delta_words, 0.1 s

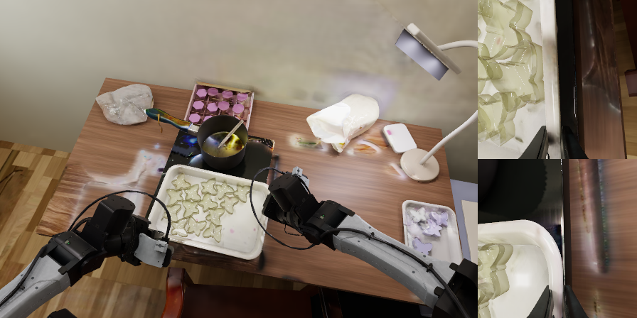R 101 794 318, -32 80 51, 85 48 -21, 9. L -181 792 228, 48 81 34, -23 49 -84, 11. Camera 913, 2 87 49, 100 -2 0

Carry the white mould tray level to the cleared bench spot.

R right 29 up 12 near 12 tipaway 1 tipleft 1 close 9 L right 31 up 29 tipaway 3 ccw 2 tipright 3 close 11
